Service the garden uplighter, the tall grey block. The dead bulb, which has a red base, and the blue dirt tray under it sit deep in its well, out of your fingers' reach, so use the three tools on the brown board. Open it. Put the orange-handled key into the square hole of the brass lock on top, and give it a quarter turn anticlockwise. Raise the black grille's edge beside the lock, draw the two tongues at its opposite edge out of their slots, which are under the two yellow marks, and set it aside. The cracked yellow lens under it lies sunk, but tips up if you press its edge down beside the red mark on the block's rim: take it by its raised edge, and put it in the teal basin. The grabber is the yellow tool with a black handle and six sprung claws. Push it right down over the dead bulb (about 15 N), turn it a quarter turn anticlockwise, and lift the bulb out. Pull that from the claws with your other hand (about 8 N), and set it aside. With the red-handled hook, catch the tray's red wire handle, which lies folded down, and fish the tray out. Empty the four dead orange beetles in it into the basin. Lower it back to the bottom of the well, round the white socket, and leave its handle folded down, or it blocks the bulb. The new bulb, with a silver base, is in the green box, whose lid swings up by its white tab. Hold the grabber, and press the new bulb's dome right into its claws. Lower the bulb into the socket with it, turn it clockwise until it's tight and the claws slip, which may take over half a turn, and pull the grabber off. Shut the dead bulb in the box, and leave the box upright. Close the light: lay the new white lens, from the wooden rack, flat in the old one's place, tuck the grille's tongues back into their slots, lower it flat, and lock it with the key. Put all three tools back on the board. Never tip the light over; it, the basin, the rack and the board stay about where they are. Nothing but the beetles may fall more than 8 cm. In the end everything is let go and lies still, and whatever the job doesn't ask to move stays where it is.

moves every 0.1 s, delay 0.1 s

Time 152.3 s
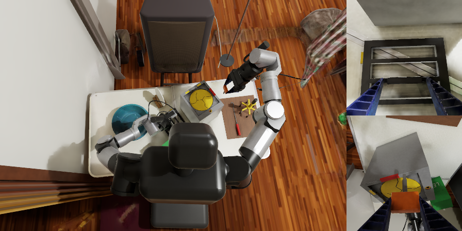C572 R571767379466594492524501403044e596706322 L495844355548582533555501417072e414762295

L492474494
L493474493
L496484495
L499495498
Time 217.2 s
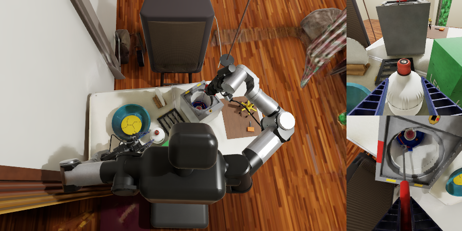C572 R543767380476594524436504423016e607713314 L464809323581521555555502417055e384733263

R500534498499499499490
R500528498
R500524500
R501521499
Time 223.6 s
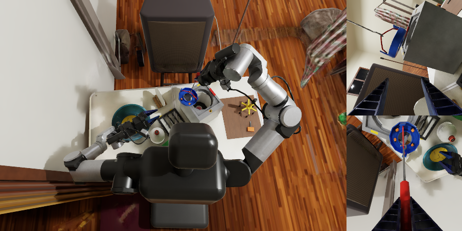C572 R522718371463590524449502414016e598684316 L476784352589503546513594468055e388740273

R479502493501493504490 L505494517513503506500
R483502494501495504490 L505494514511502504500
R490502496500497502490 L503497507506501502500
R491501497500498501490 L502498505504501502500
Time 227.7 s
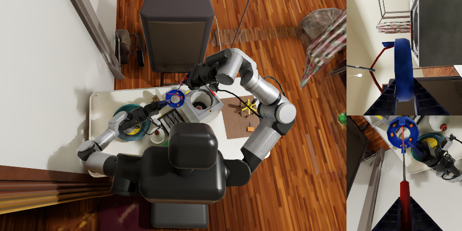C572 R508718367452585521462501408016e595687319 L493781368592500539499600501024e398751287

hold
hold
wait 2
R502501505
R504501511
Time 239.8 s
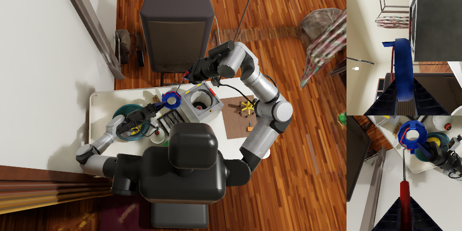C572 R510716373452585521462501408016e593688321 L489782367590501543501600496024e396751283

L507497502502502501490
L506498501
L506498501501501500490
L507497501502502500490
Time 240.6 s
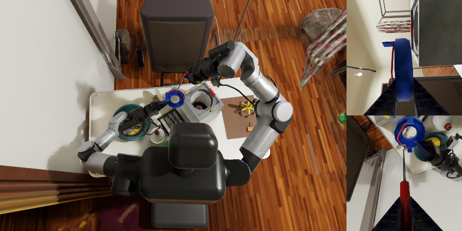C572 R510716373452585521462501408016e593688321 L493781368592500540500600500024e398752286

hold
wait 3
R502514502
R504528505499501501490
R504528504
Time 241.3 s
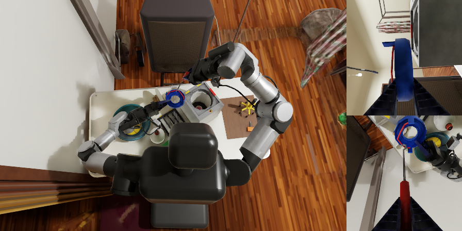C572 R511721374451585521461501408016e594690320 L493781368592500540499600500024e398752287

R502519501
R500513500
R501514501
R502509504
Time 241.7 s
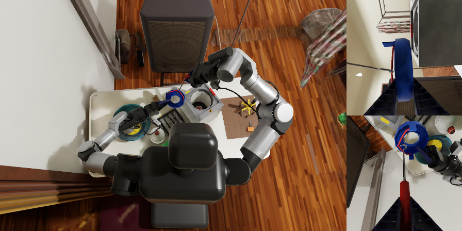C572 R511727374451585521461500408016e596693320 L493781368592500540499600500024e398752287

R503504508
R503501510
R503502509
R502494505
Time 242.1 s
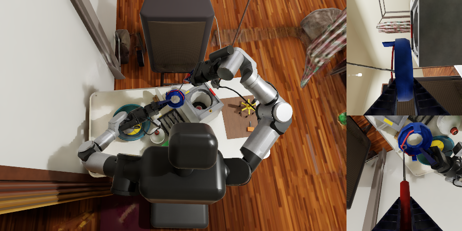C572 R512728377451585521461500408016e596694320 L493781368592500540499600500024e398752287

R500487501
R497484497
R497485495
R496487492
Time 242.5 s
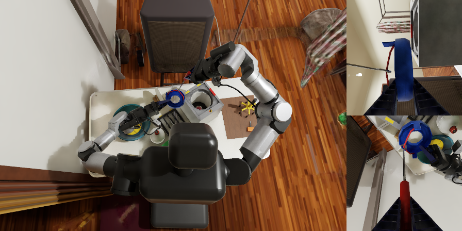C572 R512723376451585520461500408016e595691321 L493781368592500540499600500024e398752287

R496488491
R496490489
R496493490
R497495492
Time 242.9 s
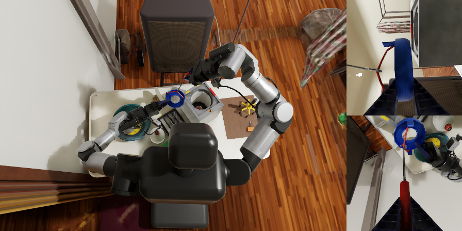C572 R511719373451585521461500408016e594690320 L493781368592500540499600500024e398752287

R498498495
R499499496
R498498495
R497498494
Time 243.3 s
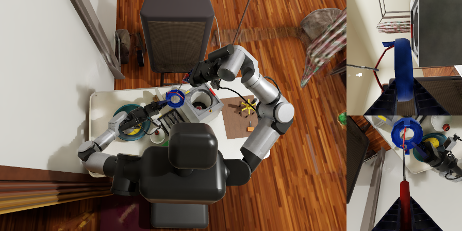C572 R510719370451585521461500408016e595689320 L493781368592500540499600500024e398752287

R497498494e499503501
R497498494e500503501
R498499496
hold
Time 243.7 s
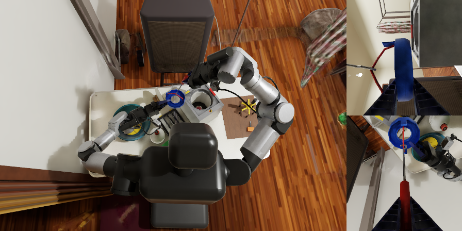C572 R509718368451585521461500408016e595689320 L493780368592500540500600500024e398752287

hold
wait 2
L500500500500500500529
L500500500500500500529
L500500500500500500523
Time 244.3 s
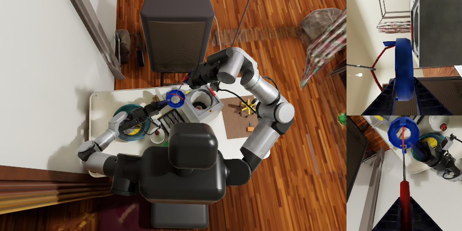C572 R509718368451585521461500408016e595689320 L493780368592500540500600500038e398752287

L500500500500500500506
hold
hold
hold
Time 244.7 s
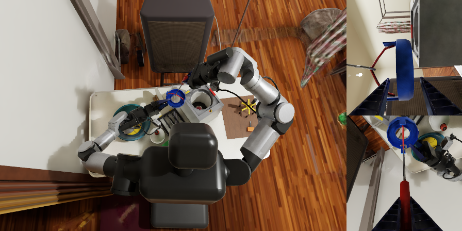C572 R509718368451585521461500408016e595689320 L493780368592500540500600500052e397751286

L487500494
L474500487
R510501503499503498490 L473503483495499499500
R520501506498505496490 L479504481489499496500
R524501507498506495490 L485508474485500494460
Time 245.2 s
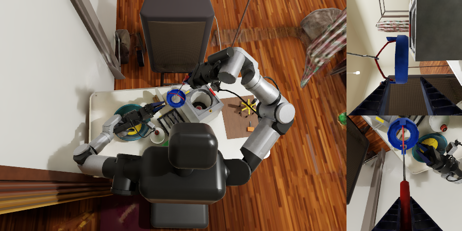C572 R511718369453586521459499409016e596689319 L484782363592501540501600495052e393748281

R524500507498506496490 L488511470484500494460
R515500504499504497490 L495508480490500496469
R514500504499504497490 L496508480490501496488
R518500505499505496490 L495511472487501494500
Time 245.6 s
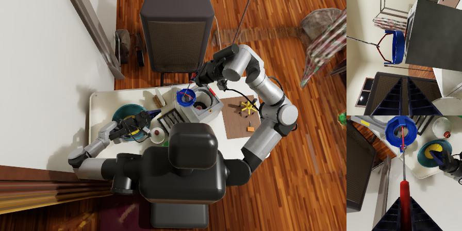C572 R519718370459589522452499412016e597687318 L479785353592503540507597475008e390744276

R515500505499504497490 L496511478490500497500
R516500505499504497490 L497510478489501496500
R521501506498505496490 L495511472486501494500
R515500505499504497490 L496510478490500497500
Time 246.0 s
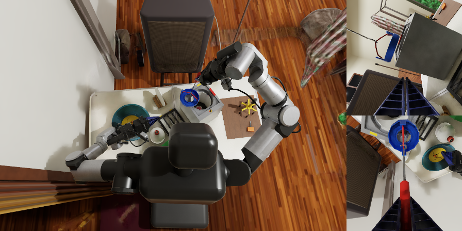C572 R526719372464591522447500415016e598686317 L477790344592504538513590459005e388741272

R515500504499504497490 L497509478490501496500
R521500505499505496490 L496511472486501494500
R516500505499504497490 L496511480490500497500
R515500504499504497490 L496510481489501496500
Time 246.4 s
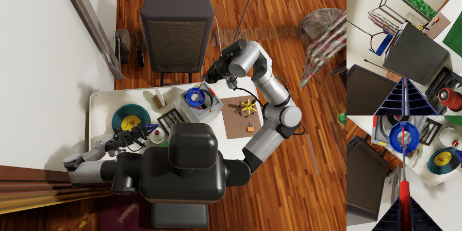C572 R533719374469592523441500419016e599685316 L474794334593506537517581444005e387739269

R521501505498505496490 L496512473485501494500
R515500504499504497490 L496510481491500497500
R505500502e501491495 L497509480490501496500
Re501491495 L496512473486501494500
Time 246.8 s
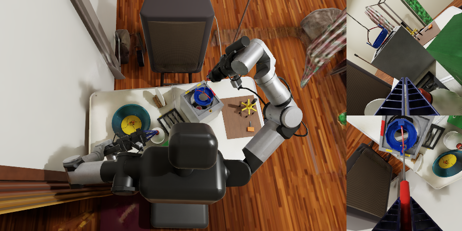C572 R539719375474594522437501422016e599684315 L473798325594506535521569431005e386738267

L496511480490501497500
L496510481490501497500
L496512474487501495500
L497511478490501496500
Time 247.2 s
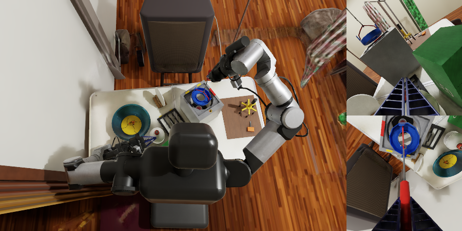C572 R539719375474594523437501422016e599682314 L470803314595507532524552418005e386739265

L498511479490501496500
Re501494496 L497513473487501495500
Re501493496 L498511477490500497500
L499511477490500496500
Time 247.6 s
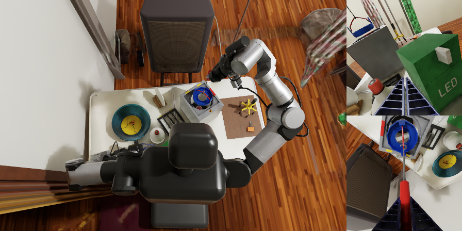C572 R539719375474594523437501422016e599681313 L469808305595507530525538411005e387740264

L499513473487501494500
L499512477489501497500
L501510482491501497500
L502509483490501496500
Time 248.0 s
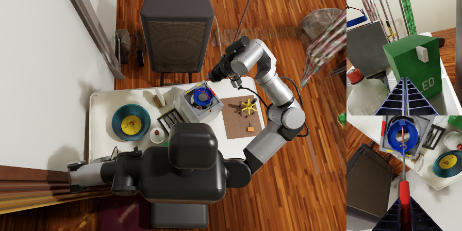C572 R539719375474594523437501422016e600681313 L468812297596506528526523406005e388742262

L503509484491501497500
L502507489494500498500
L506504494495500498500
L508503497495500498500
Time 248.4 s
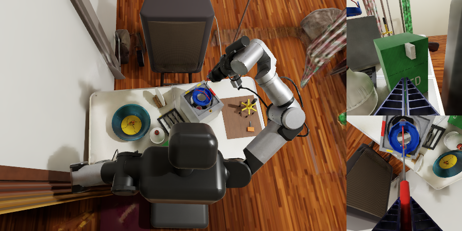C572 R539719375474594523437501422016e600681313 L469815291596506527526510404005e390745261

L508502499496500498500
L507501499497500498500
L507501499498501499500
L506501500497501499500
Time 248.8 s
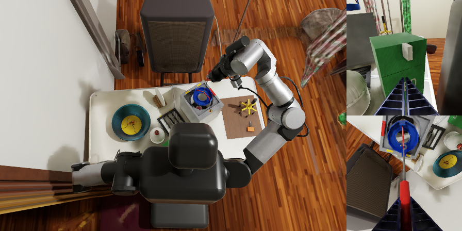C572 R539719375474594523437501422016e600681313 L472816290596506526526504404005e390746261

L507500500497500499500
L506500499498500499500
L504500499
hold
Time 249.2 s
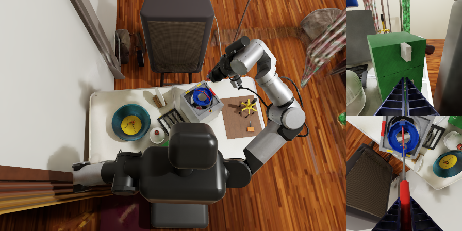C572 R539719375474594523437501422016e600681313 L474817290596506526526501403005e391747262

hold
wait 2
L510499503
L519499505
L522495505
